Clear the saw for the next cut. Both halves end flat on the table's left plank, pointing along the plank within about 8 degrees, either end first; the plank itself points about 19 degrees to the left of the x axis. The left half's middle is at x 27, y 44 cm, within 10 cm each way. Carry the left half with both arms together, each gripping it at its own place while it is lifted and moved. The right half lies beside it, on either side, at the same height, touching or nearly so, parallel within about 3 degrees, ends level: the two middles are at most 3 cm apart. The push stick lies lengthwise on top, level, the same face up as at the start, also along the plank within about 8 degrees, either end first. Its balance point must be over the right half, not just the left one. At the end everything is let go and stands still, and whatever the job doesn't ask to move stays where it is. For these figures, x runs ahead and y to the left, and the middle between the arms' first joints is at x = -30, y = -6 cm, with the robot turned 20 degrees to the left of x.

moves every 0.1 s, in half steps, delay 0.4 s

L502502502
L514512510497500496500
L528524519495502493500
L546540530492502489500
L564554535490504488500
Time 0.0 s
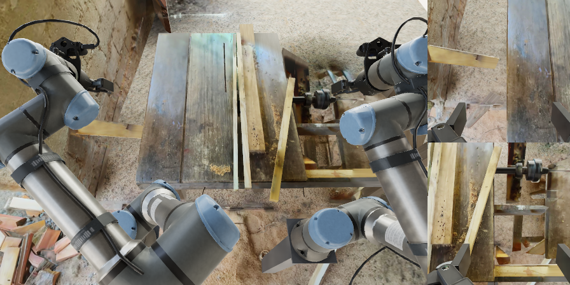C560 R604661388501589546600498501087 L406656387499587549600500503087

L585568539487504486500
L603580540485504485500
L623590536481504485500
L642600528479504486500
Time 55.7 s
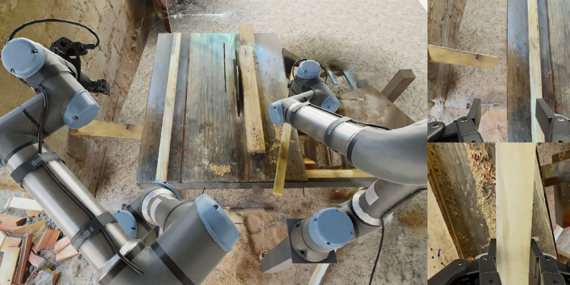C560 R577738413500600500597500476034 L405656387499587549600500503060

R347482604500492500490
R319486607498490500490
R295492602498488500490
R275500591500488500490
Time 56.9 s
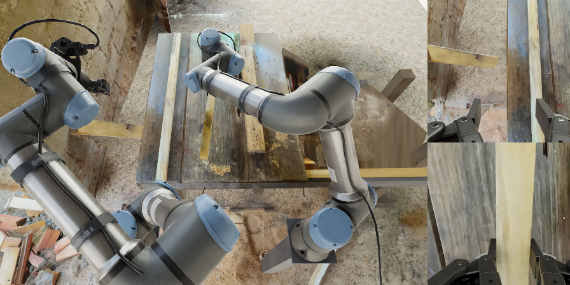C560 R483736452500600500600500493034 L405656387499587549600500503060

R399528472500494498490
R440520483
R476510492
R496504499
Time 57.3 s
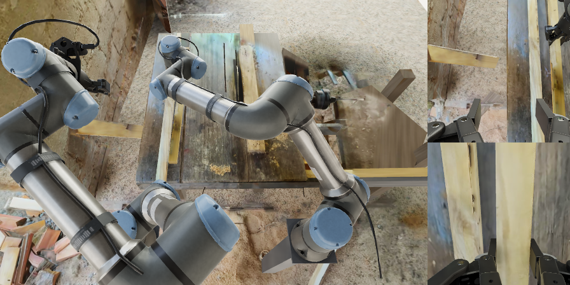C560 R450742448500600500600500499034 L405656387499587549600500503060

hold
hold
hold
hold
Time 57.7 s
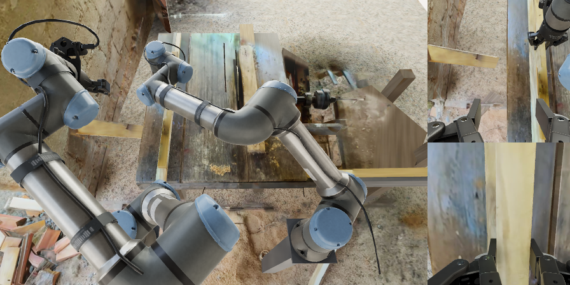C560 R443744446500600500600500500034 L405656387499587549600500503060

R500514500
R498526498
R496536499
R498530498
R500522500
R502516500
R502514500
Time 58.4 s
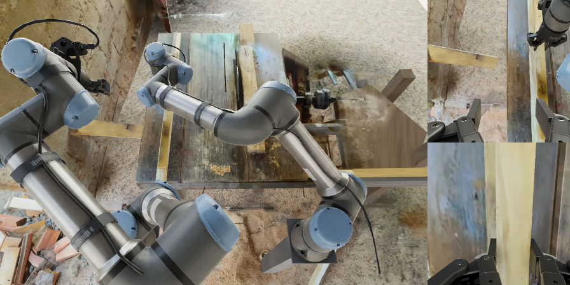C560 R442747446500600500600500500034 L405656387499587549600500503060

R502510500
R502506500
R502504500
R502504500500500500522
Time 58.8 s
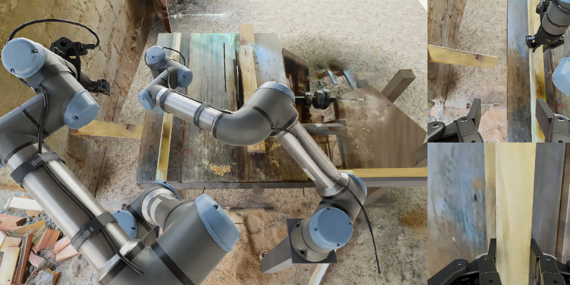C560 R442750446500600500600500500034 L405656387499587549600500503060

R500502500500500500522
R500500500500500500522
R500498500500500500518
R500486500500500500505
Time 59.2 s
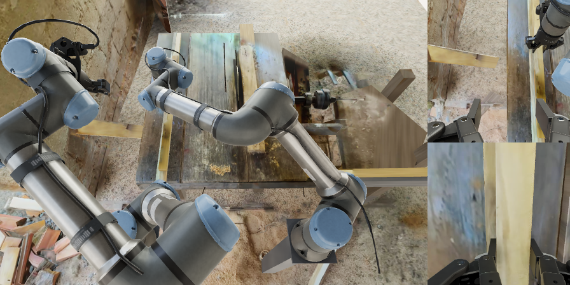C560 R442751446501600500600499500034 L405656387499587549600500503060

R500474500
R500464500
R498460502
R498460502
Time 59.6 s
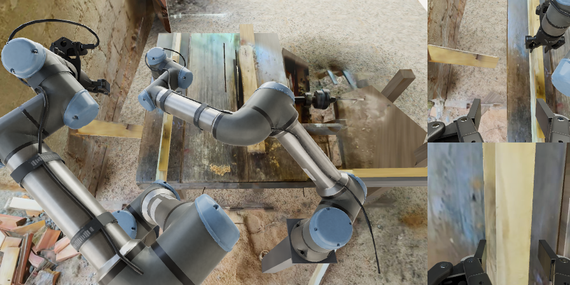C560 R442751446501600500600499500056 L405656387499587549600500503060

R498460500
R500460500
R500460500
R498460500
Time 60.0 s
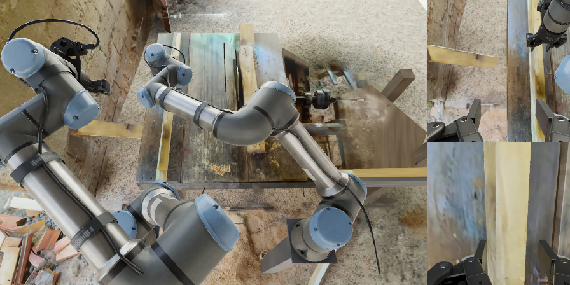C560 R442746446501600500600499500056 L405656387499587549600500503060

R498460500
R498460500
R500460500
R500472500
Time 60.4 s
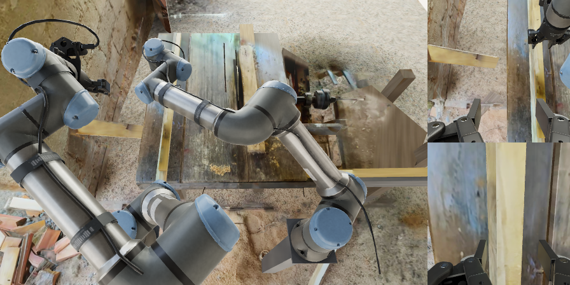C560 R442740446501600500600499500056 L405656387499587549600500503060

R498484500
R498494500
R498494500
hold
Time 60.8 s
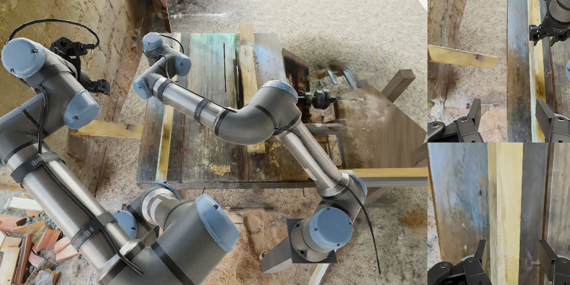C560 R442735446501600500600499500056 L405656387499587549600500503060

hold
hold
hold
hold
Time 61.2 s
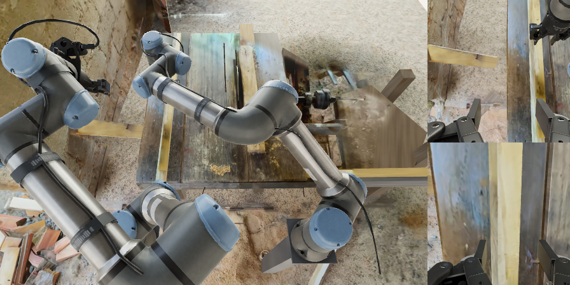C560 R442733446501600500600499500056 L405656387499587549600500503060

hold
hold
hold
hold
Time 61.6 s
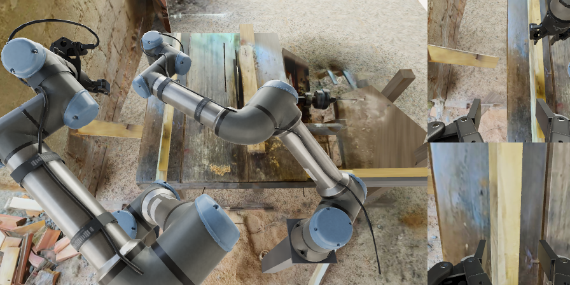C560 R442733446501600500600499500056 L405656387499587549600500503060

hold
hold
hold
hold
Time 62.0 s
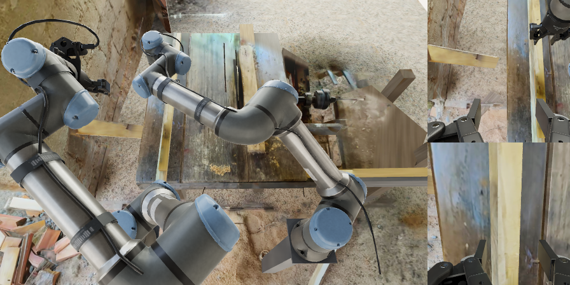C560 R442733446501600500600499500056 L405656387499587549600500503060

done
